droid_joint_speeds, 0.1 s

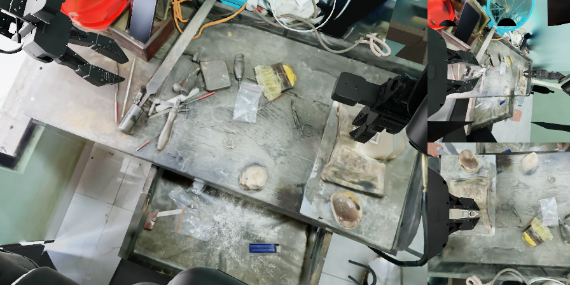R joints -98 -30 125 -89 -44 41 43, 499 -158 49, 1 1 -100, 100 9 1, 21. L joints 96 80 78 -105 43 2 -59, 353 365 173, 21 -64 -74, -95 -31 0, 37. Camera 158 56 828, 21 10 -97, 43 -90 0

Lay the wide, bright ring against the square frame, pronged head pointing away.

[0.02, 0.02, 0.00, 0.03, 0.00, 0.00, 0.00, 0.90, 0.00, -0.01, 0.00, 0.04, 0.00, -0.03, -0.03, 0.65]
